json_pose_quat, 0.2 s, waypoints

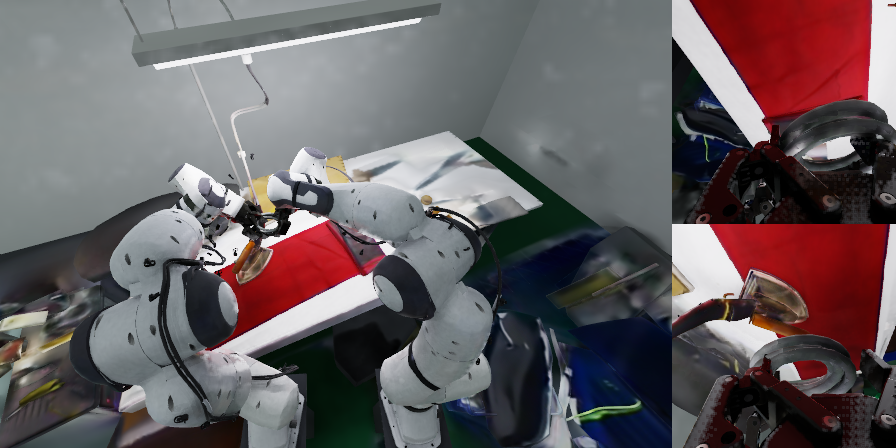R 503 206 329, -7 49 -87, -99 -15 0, 84. L 500 244 325, 7 -49 -87, 99 14 0, 70. Camera -108 -2 1089, 63 -1 -78, -5 -100 -3
{"right": {"position": [0.503, 0.206, 0.329], "rotation": [0.170, -0.732, 0.631, 0.195], "gripper": 0.084}, "left": {"position": [0.500, 0.244, 0.325], "rotation": [0.194, 0.632, 0.731, -0.170], "gripper": 0.070}}

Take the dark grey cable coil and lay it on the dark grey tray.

{"right": {"position": [0.506, 0.198, 0.338], "rotation": [0.169, -0.731, 0.631, 0.194], "gripper": 0.087}, "left": {"position": [0.498, 0.257, 0.326], "rotation": [0.195, 0.632, 0.730, -0.170], "gripper": 0.030}}
